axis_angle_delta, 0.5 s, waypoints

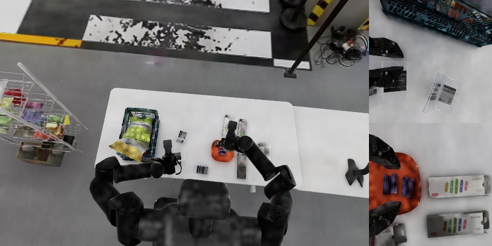R 458 -176 50, 16 -3 -99, -17 -98 0, 67. L 379 162 28, 42 7 -91, 18 -98 1, 19. Camera 36 59 1457, 37 2 -93, 8 -100 1

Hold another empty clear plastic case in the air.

right position: -4.7 1.1 -0.1; rotation: 0.19 0.97 -0.18 9.4; gripper: 6.2
left position: 0.0 0.0 -0.6; rotation: 0.69 0.72 -0.06 0.2; gripper: 0.0
